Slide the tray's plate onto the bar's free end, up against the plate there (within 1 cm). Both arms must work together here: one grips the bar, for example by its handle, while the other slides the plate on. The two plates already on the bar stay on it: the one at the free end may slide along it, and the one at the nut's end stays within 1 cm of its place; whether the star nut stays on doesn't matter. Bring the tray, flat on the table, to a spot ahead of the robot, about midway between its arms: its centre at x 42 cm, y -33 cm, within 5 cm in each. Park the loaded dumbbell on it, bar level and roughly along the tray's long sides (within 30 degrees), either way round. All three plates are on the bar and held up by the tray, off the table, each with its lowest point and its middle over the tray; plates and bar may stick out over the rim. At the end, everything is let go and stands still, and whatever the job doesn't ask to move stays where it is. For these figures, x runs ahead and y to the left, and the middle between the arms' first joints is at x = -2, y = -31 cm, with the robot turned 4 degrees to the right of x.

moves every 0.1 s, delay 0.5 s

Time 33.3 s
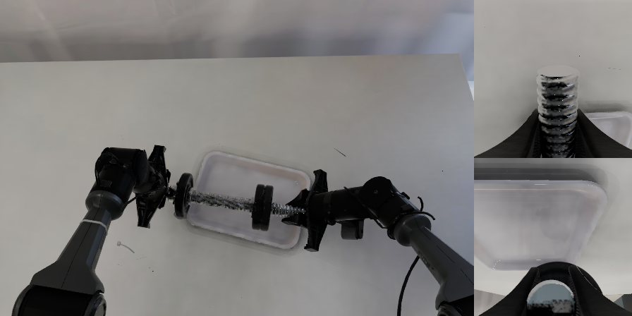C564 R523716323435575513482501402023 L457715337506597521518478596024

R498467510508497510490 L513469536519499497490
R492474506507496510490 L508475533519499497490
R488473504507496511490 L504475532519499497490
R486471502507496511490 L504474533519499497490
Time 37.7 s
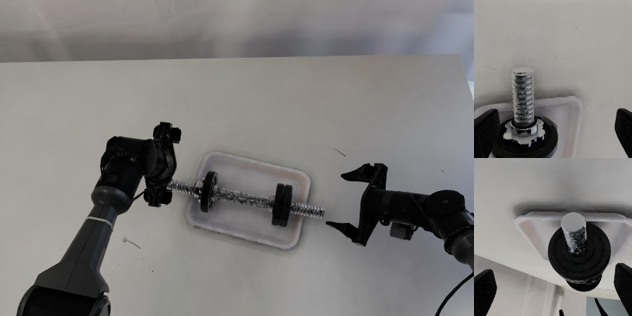C564 R547711327437570535465515407098 L460706347507592538515461591098

R499499498 L501502501
R499500498 L501502501
R499499498
R499499498
R499500498
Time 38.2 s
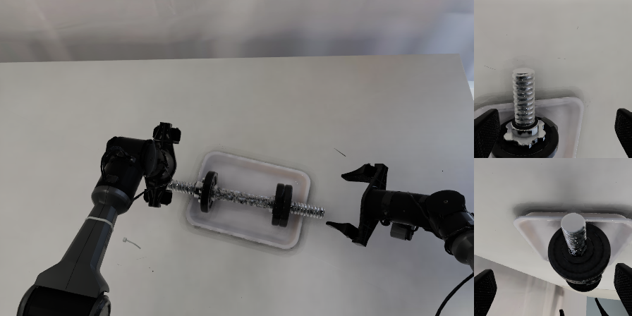C564 R547711327437570535465515407098 L460706346507592538515461591098

R499500498
R499500498
R499500498
R499500498
hold
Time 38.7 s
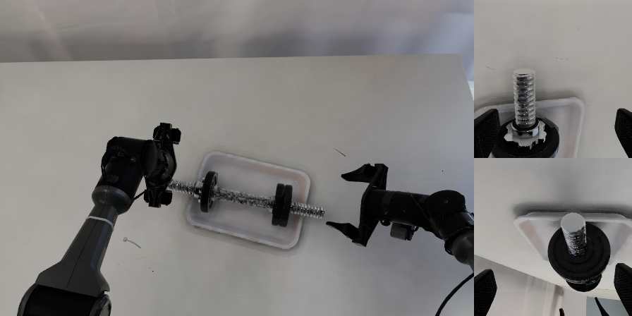C564 R547711327437570535465515407098 L460707346507592538515462591098

hold
hold
hold
hold
hold
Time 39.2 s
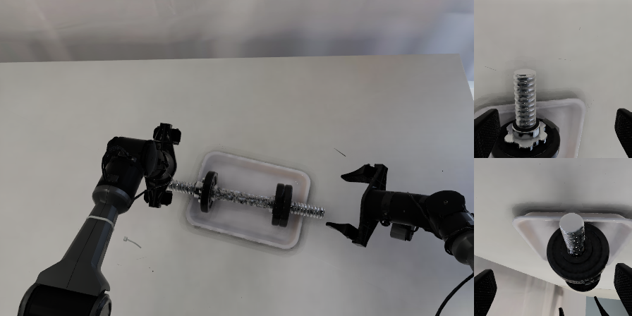C564 R547711327437570534466514407098 L460707346507592537515462591098

hold
hold
hold
hold
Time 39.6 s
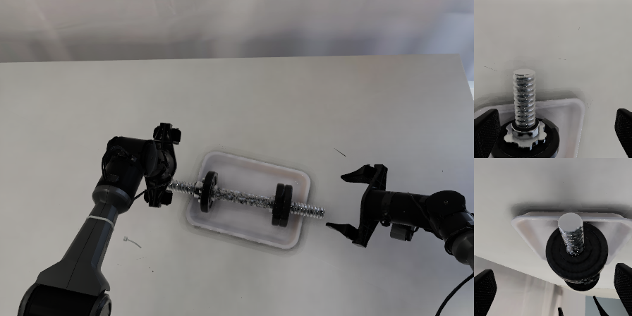C564 R547711327437569534466514407098 L460707347507592538515462591098

hold
hold
hold
hold
